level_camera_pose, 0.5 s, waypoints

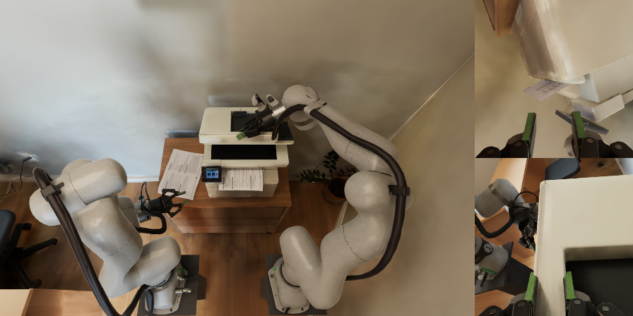R 19 906 604, -85 45 -27, -1 51 86, 29. L -237 1141 406, 88 21 42, -36 -27 89, 40. Camera 1348, 1 88 48, 100 -1 0
R505726401415545473499551586029 L441785351588521542464473589040

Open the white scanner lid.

R505710419414536465500571571000 L452785351592514535464502593040
